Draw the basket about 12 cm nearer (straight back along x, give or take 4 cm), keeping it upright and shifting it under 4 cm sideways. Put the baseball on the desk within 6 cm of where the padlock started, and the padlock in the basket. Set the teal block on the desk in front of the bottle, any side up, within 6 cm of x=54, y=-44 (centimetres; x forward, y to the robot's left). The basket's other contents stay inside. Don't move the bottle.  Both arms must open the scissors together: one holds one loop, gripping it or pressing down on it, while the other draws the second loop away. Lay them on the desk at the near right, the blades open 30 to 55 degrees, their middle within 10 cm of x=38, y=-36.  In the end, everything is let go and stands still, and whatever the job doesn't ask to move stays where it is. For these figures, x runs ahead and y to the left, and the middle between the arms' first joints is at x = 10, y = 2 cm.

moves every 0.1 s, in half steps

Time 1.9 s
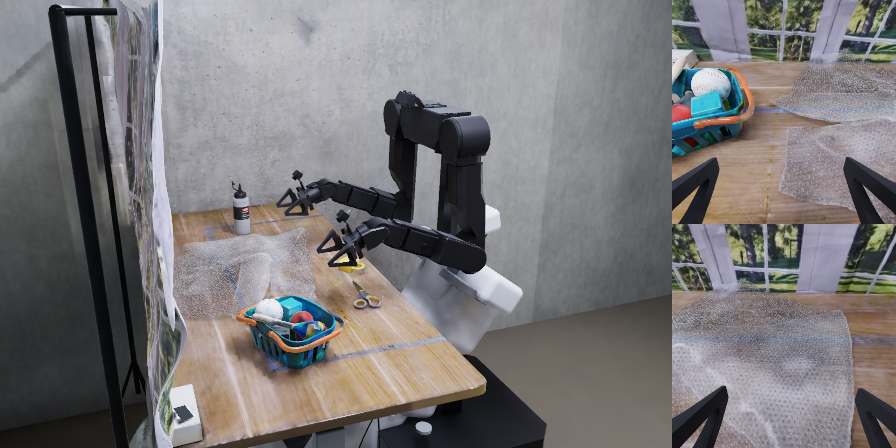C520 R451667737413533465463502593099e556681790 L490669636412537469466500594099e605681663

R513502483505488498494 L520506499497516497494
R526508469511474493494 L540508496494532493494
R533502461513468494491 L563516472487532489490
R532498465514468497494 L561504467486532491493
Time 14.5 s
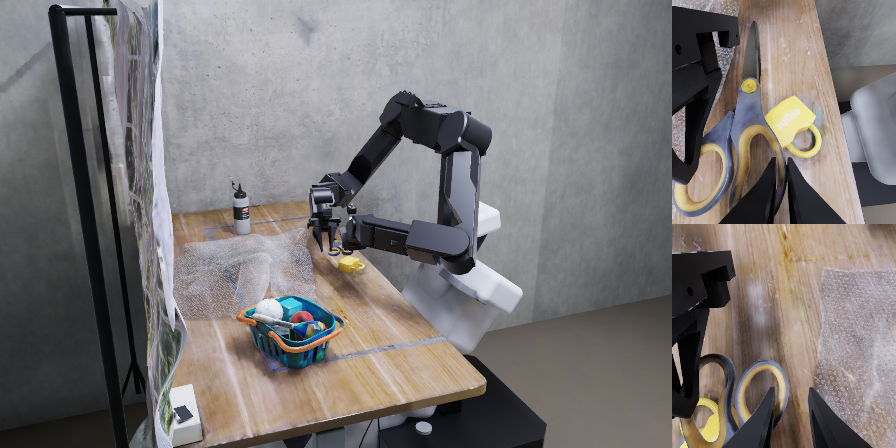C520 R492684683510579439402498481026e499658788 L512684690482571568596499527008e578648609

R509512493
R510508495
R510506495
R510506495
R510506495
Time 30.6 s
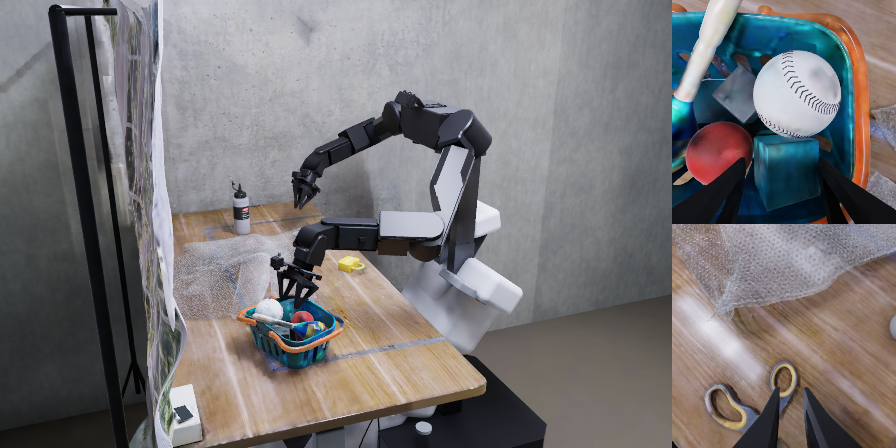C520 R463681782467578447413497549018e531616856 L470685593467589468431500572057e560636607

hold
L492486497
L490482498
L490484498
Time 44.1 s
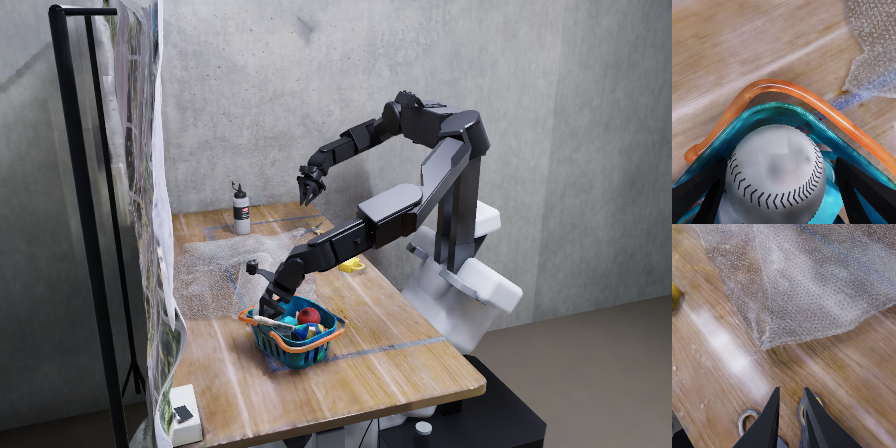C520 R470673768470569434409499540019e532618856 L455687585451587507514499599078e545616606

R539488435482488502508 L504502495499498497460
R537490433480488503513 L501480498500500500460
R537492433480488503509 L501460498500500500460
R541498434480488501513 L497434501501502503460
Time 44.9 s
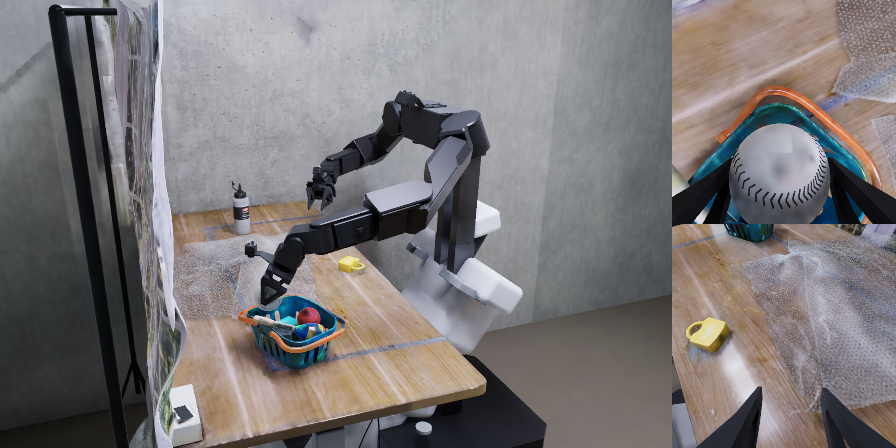C520 R481670748477552418404502528047e535632851 L457672586454589507511498599071e551612601

R529500451485490499505 L512442536509504505490
R526500458487492500510 L520460546509504505490
R521500461489492502510e508540477 L532476559515500499490
R528500453487492501505e508548473 L536474571515504499490
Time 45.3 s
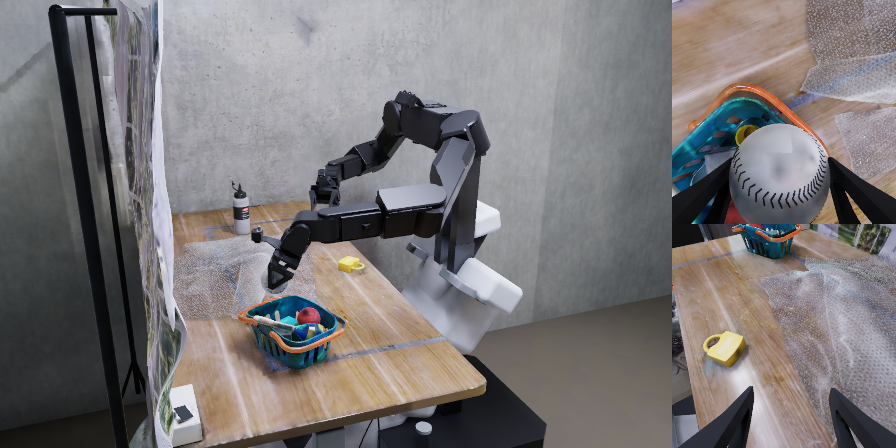C520 R486670740482545412402503521058e535639847 L461667595455588514510489599071e559614598

R517500466489496500500 L520472544508504503490e535518492
R518498468491494501509 L521480548508504503490e532522493
R518498462489492502509 L526488556512498502490
R526498452487492501505 L536496577515504501490
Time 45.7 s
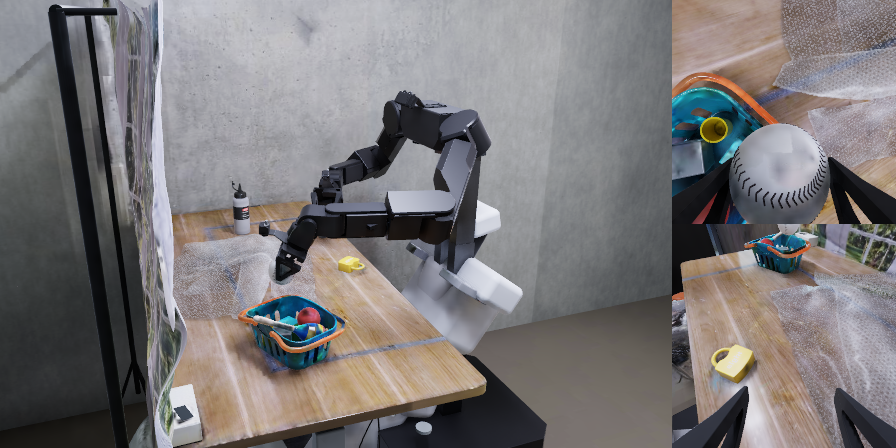C520 R489670734485538409402502517066e536644844 L465666606455587520509482598071e564618597

R519504466492496499500 L528494551508504501490
R521500467490494498509 L525486548508502501490
R523498461489492502509 L529486553513498500490
R525502454487492501505 L535486568515502501490
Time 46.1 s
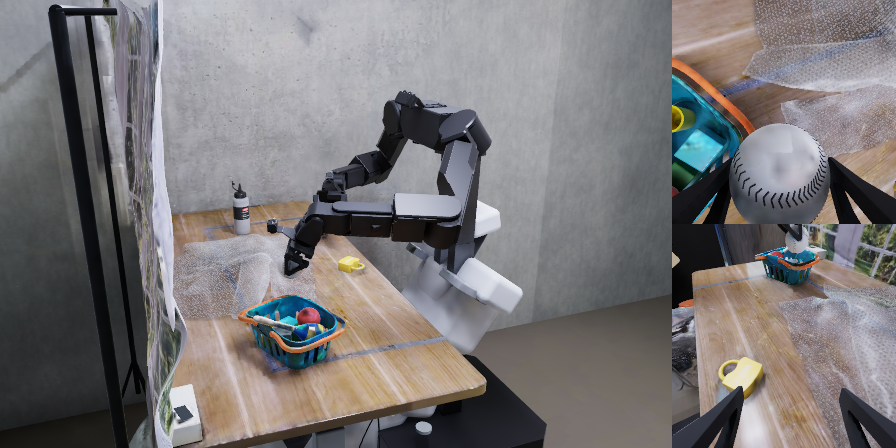C520 R493669728488532406401501513074e537649840 L469667617456586526508474596071e568621597

R519504466492494499500 L529494549508504501490
R516504468492494499510 L527492548508504501490
R518502462489492500510 L531492554511500500490
R523504455487492500505 L537490569513500500490
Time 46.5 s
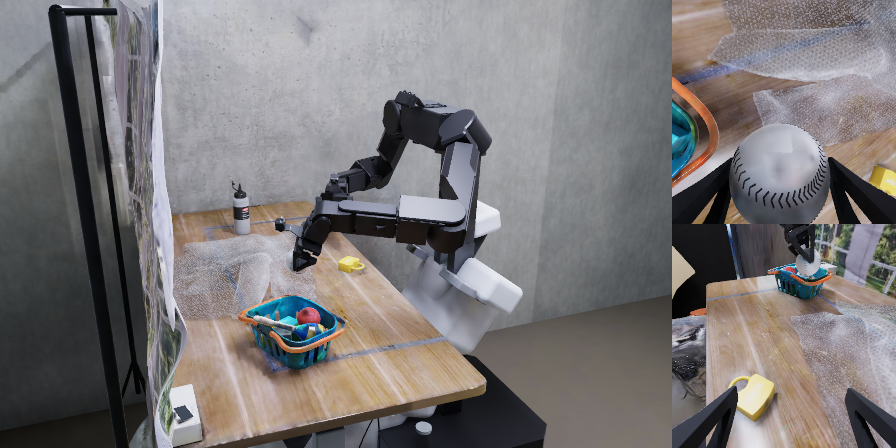C520 R497668722493525403400501508083e537653836 L474668628458585532507468594071e571624597

R514508469494496500500 L530492552511502500490
R513508471494496498509 L528490551510504502490
R516508463491494501509 L529490553511500500490e521526506
R521506454487492500505 L536488571513502500490e521530508
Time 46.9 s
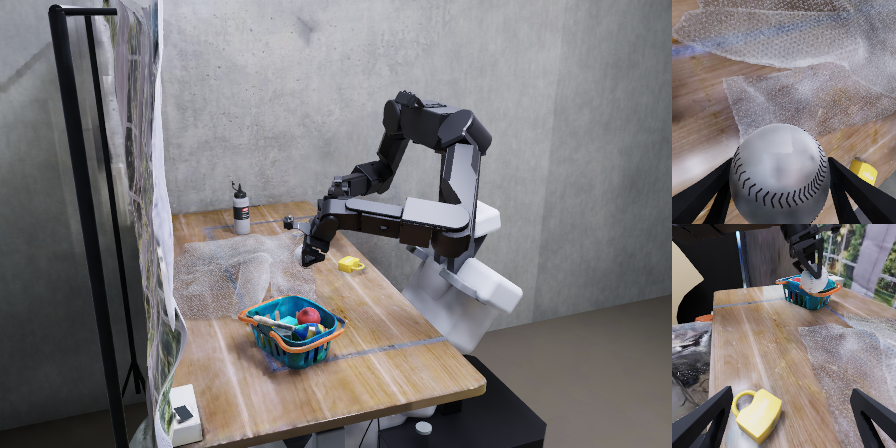C520 R501668716496518402400499504091e537658831 L479669637459583537505461592071e574628598

R514508469492496497500 L526494556510504502490
R508510477496498499506 L522490563512506502490
R511510476494496500506 L523490572516502502490
R514508469492494497500 L529490589516504502490
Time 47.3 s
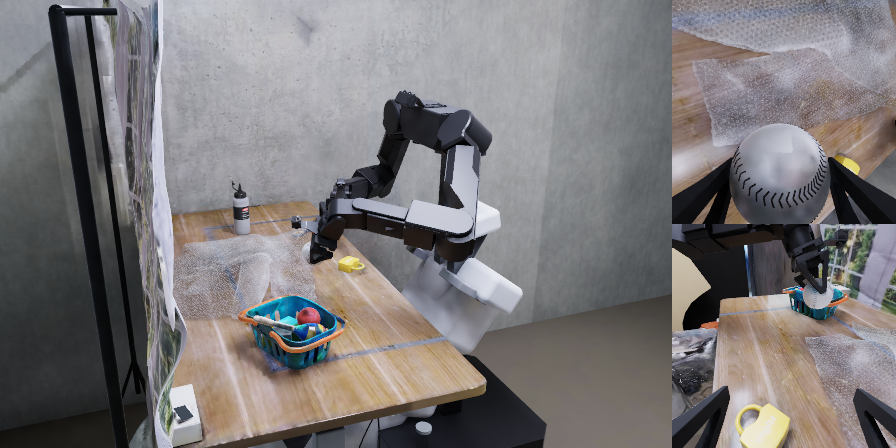C520 R504668711499513401400499501096e537661828 L484670647459581542503455589071e576632599

R508508477 L526494574513506500490
R500508487 L523490570515506501490
R500510494 L526492574515502499490
R500510494 L532490588516504502490
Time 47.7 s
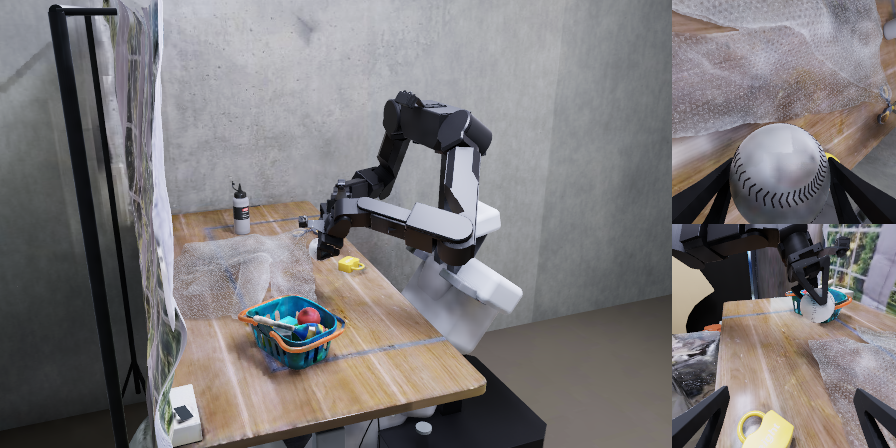C520 R504668710500512401400499500097e537662826 L488671658460579547501449586071e577636601

R500510494 L526490574515506501490
R500508494 L526490569513506500490
R500504496 L528492570515502501490
L533490589519504501490e505548532
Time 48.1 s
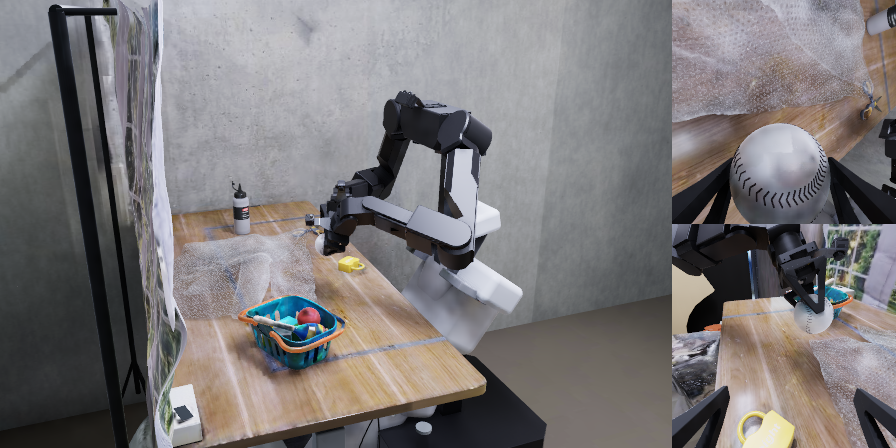C520 R504669709500513401400500500097e537662826 L493672669461575553500442582071e578641605

L531492571515506499490e505542527
L525488567514504503490
L524488558512500502490
L525486567512504502490
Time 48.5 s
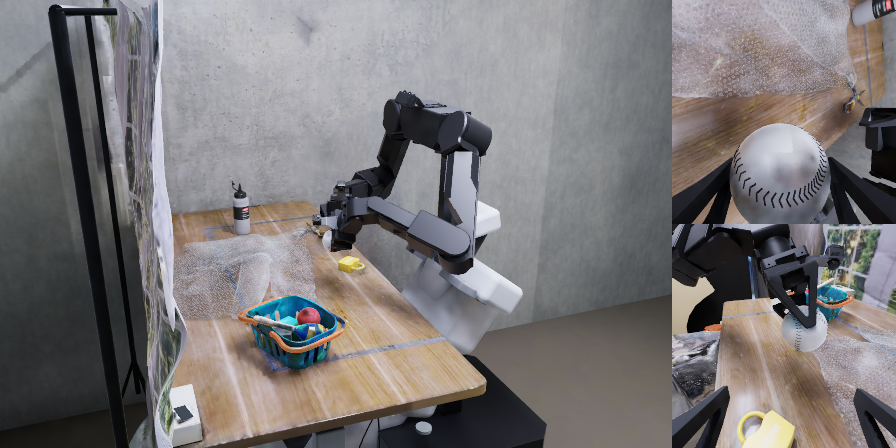C520 R504669709500513401400500500097e537662826 L498673680462572559498436577071e578648609

L526488563512504502490
L516488542508504503490
L517492536506504500490
L514492533506502500490
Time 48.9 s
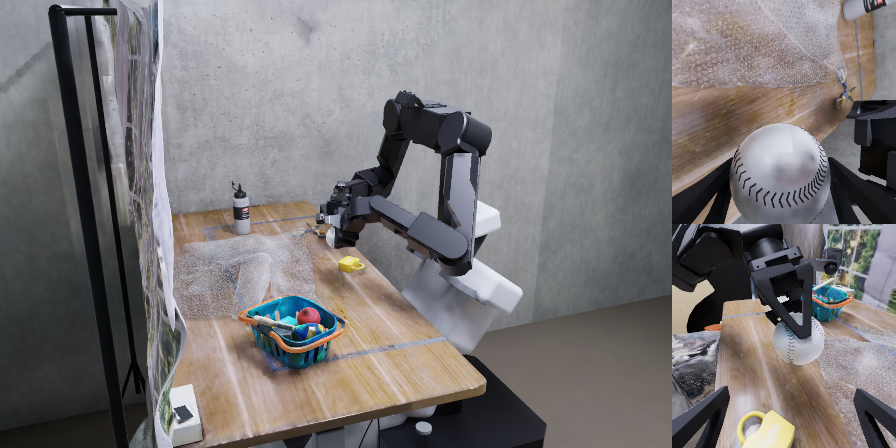C520 R504669709500513401400500500097e537662826 L500673686463569561498433574071e578652612

L515490535508504503490
L515490533508504503490
L513490528506502502490
L513490528506502502490
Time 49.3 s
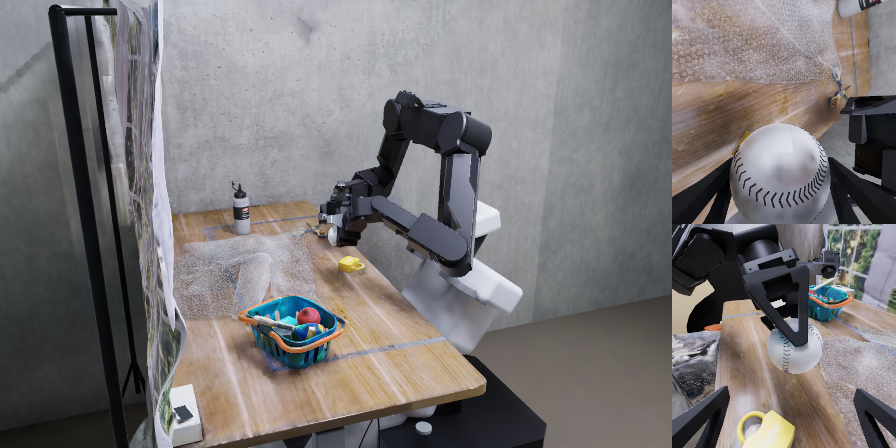C520 R504669709500513401400500500097e537662826 L501673690462568563498431573071e578654614

L513490528506504502490
L514490526506504502490
L510490521
L508488518
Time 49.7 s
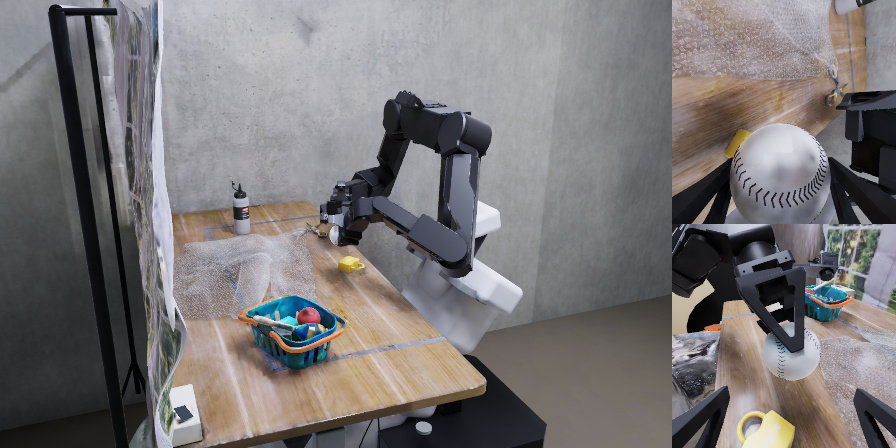C520 R504669709500513401400500500097e537662826 L502673692463567564498430572071e579655615

L506488513
L506488513
L506488513
L506490513
L505492510
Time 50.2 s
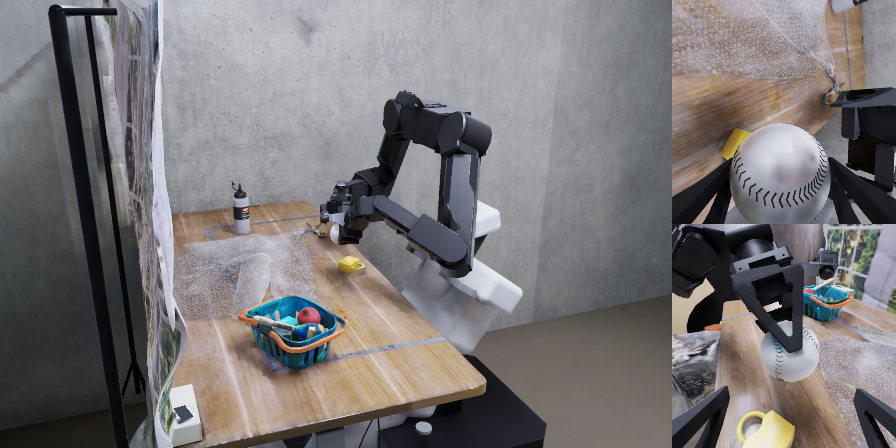C520 R504669709500513401400500500097e537662826 L503673693463566565499429571071e579655615

L502496505
hold
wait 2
R502504477
R503508456
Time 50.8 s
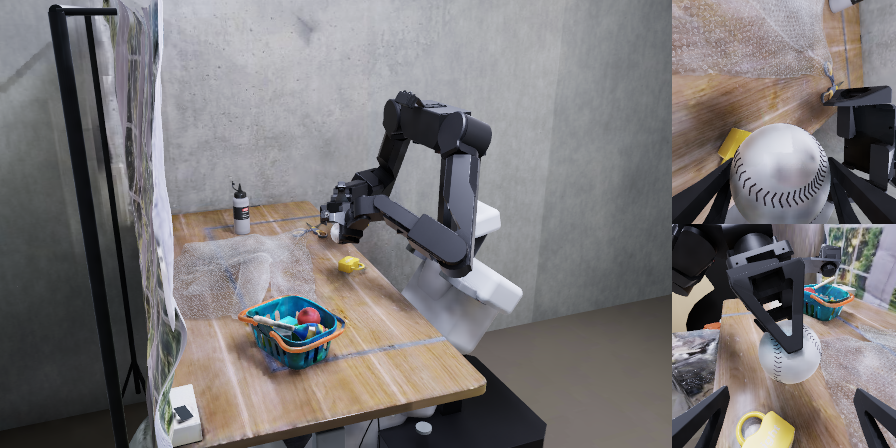C520 R504669707501513401400499499097e536664824 L503672694463566566500429571071e579655616

R504504444
R500504453
R499506463
R500506472
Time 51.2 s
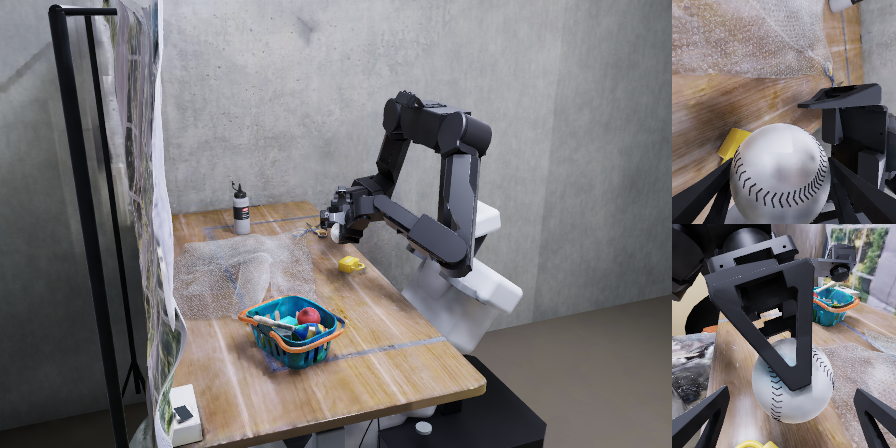C520 R505670698501512401400500499097e535668815 L503672694463566566500429571071e579655616

R501504481
R499502485
R499502485
R499502485
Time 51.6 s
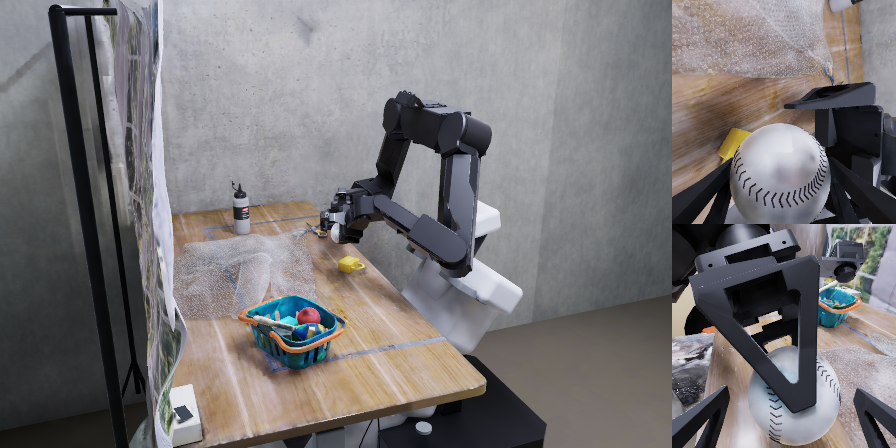C520 R505671694501512401400500499097e534670812 L503672694463566566500429571071e579655616

R499502485
R499504485
R499502485
R501502492
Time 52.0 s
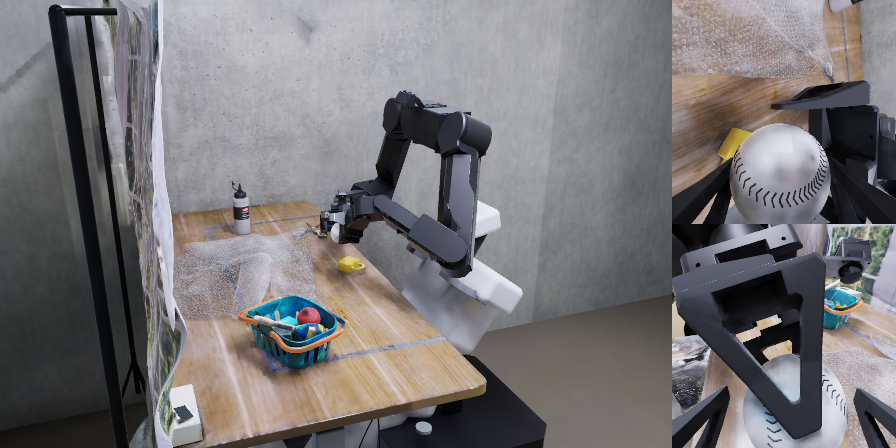C520 R505671691501512401400500499097e534671809 L503672694463566566500429571071e579655616

hold
hold
hold
R499502502500502500460
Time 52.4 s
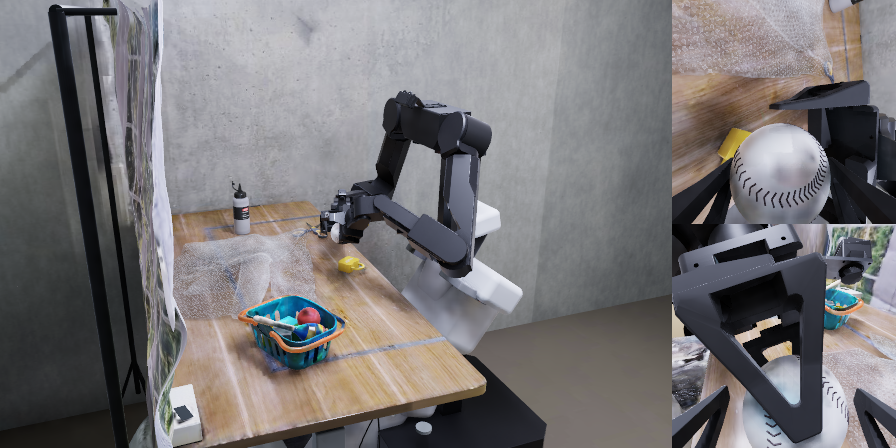C520 R505671691501512401400500499090e534671809 L503672694463566566500429571071e579655616

R499502502500500500460
R502500501500500500460
R499500502500500500460
R502500501500500500460
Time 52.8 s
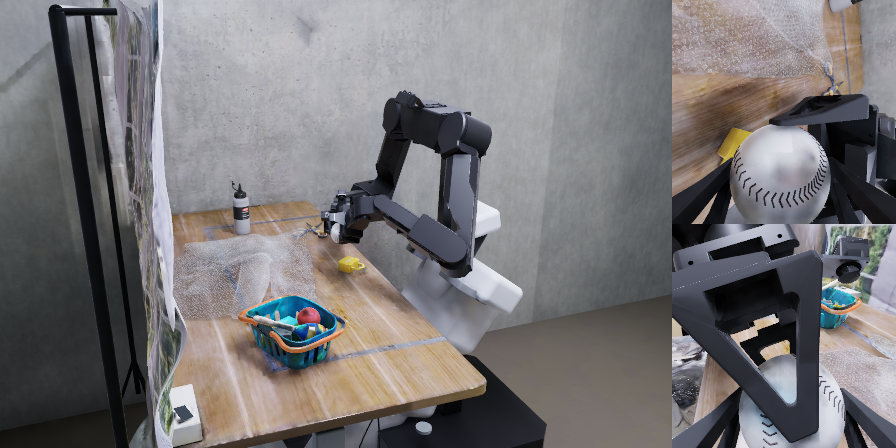C520 R504671691500512401400499500071e534671809 L503672694463566566500429571071e579655616

R499500502500500500460
L500500500500500500519
L500500500500500500519
L500500500500500500517
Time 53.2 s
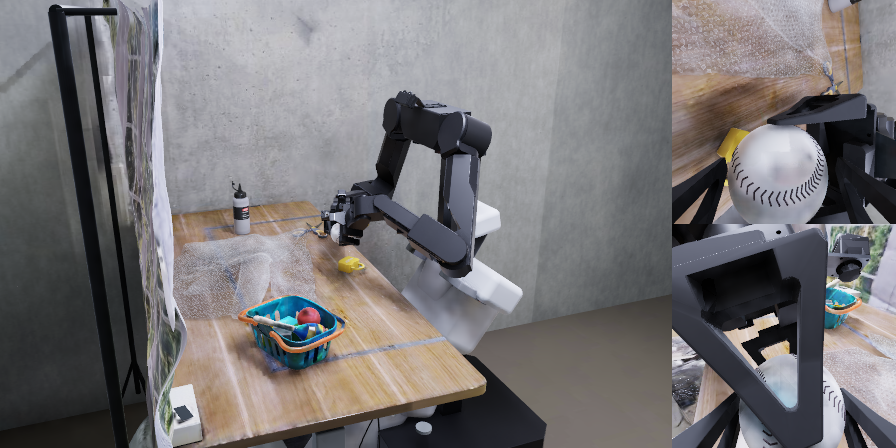C520 R504671691500513401400499500071e534671809 L503672694463566566500429571087e579655616

hold
hold
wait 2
L506486483
L514472467
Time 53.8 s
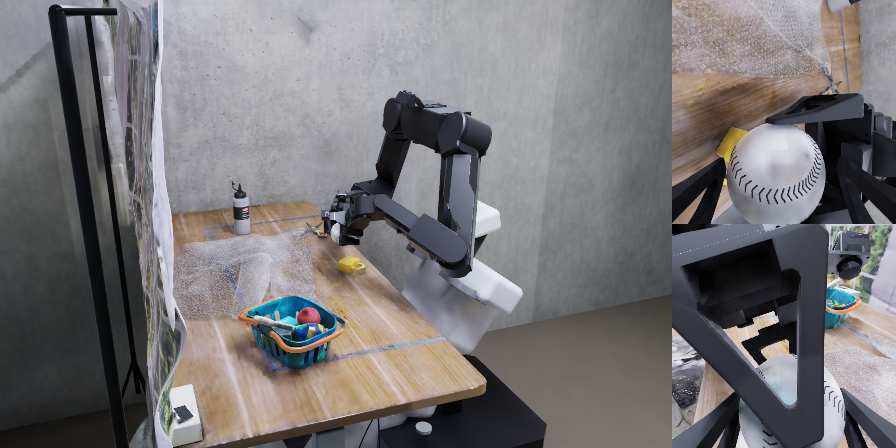C520 R504671691500512401400499500071e534671810 L504670694463565567500428570088e579655615

R500496517 L512462443495496496500
R500496534 L507470417489492494500
R500498534 L498472431490492498500
R494490545501502503490 L487484431488490493495
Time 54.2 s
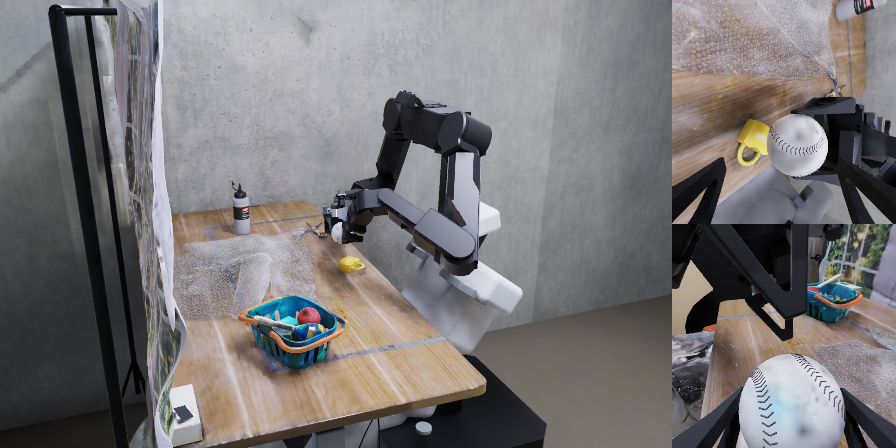C520 R505672696501513401400501499071e535669814 L505666683464569562494432573088e581649609

R495482549501502503490 L479494429487490489495
R496484558 L468496414484486490500
R490490556508504503490 L465508404482482485500
R488490551510504502490 L464510406482482485500
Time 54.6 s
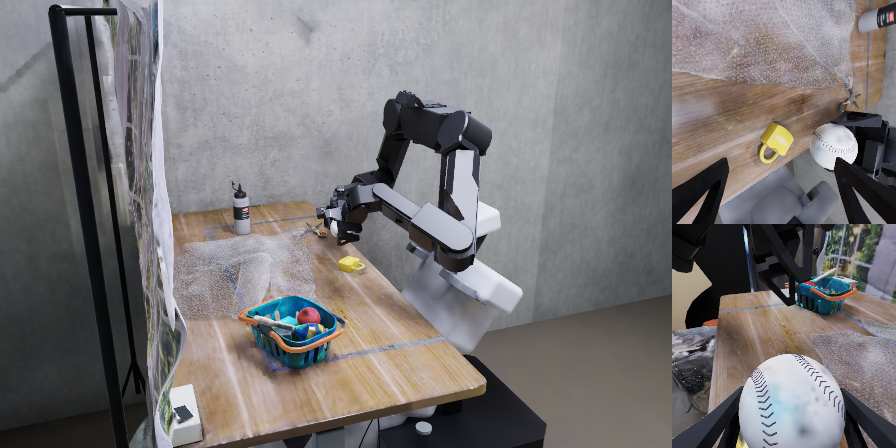C520 R504672706500518402400502501071e536664822 L500664671465576554486438577084e578643606

R487488546510504502490 L464508408482482485500e487462478
R491488531506504502490 L477512430487486489500
R489492530508504503490 L477510430489486490492
R485494535515504501490 L475512418486486486492
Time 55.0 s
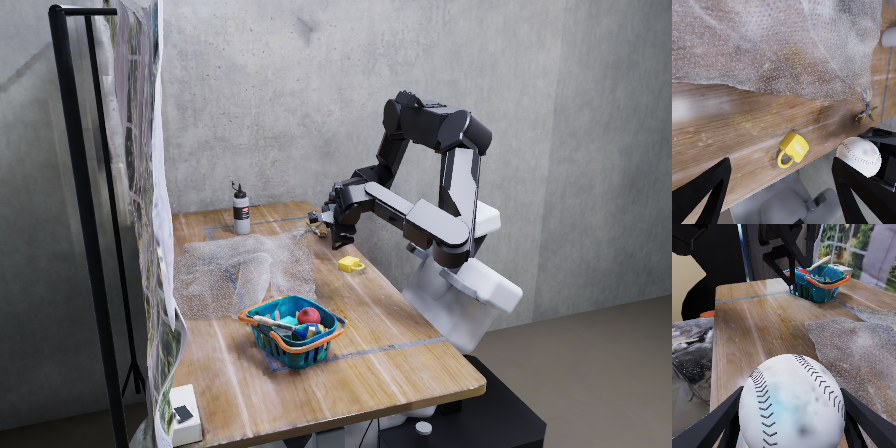C520 R501672713497526403400502503071e535660828 L495665662468582546477445581078e575639603

R475496544521506501490 L464506400480482486495
R483492528511504504490 L477506423485484488500
R485490524509504503490 L480508427487486489500
R480494531516506502490 L477510417486486486500e487448478
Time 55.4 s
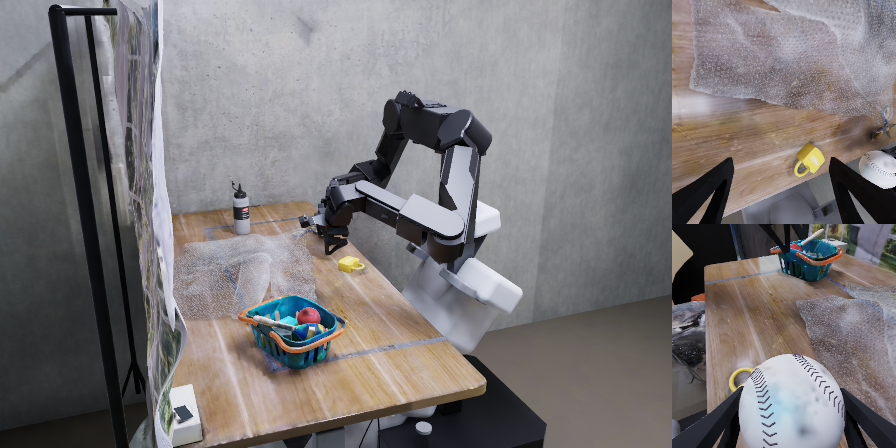C520 R498674719494538407400503507071e534655833 L490666651471588537468455583076e571633601

R475494540521506501490 L467508398482480485500e479436475
R481490527512504502490 L481502418487484489500
R479486522511504504490 L483508424487484489491
R474490529516506504490 L481510418486484486491
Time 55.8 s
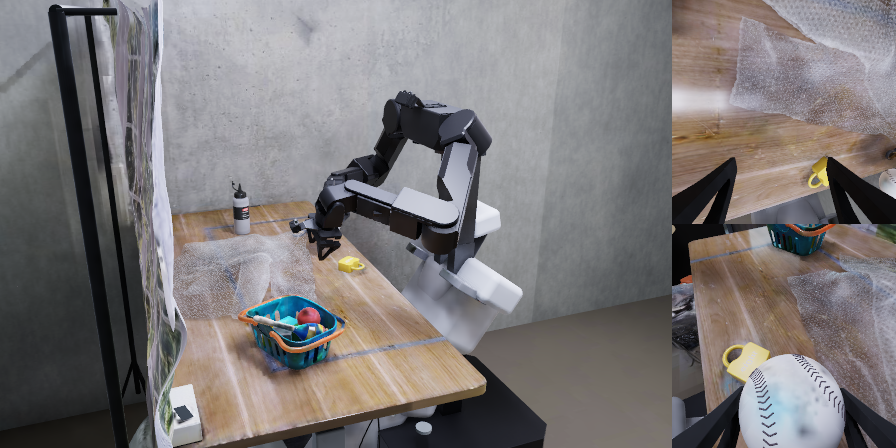C520 R494676726492549413401504512071e532651836 L485667639475593527459464584069e566625599

R469490538519506505490 L469506404484480486500
R478488526513504505490 L477500428488484491500e481450489
R484484515507502505490 L480504433489486490500e477450492
R486488516509504503490 L483506419485486484500
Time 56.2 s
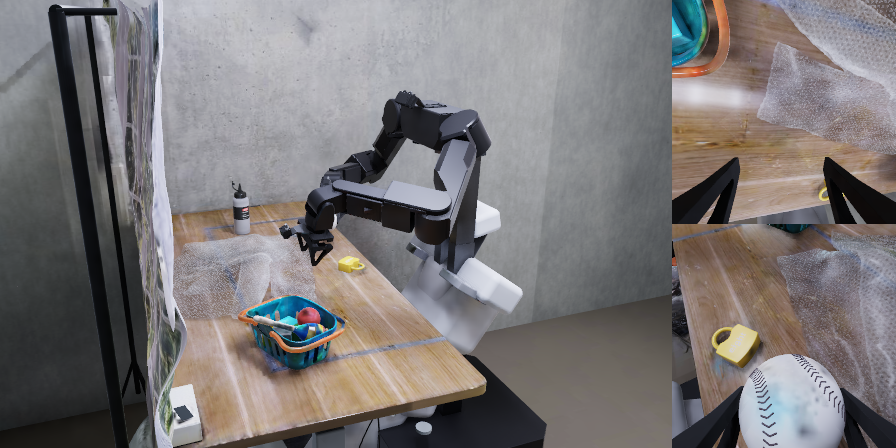C520 R491677731489559420401502515071e531647839 L480667628480596518452475584066e561617598

R479490522512504502490 L471504400484478486500
R484484513505502504490 L478502432491484490500
R488484504 L478506445491488490492e468464505
R494488498 L473506435487488489492e461456509
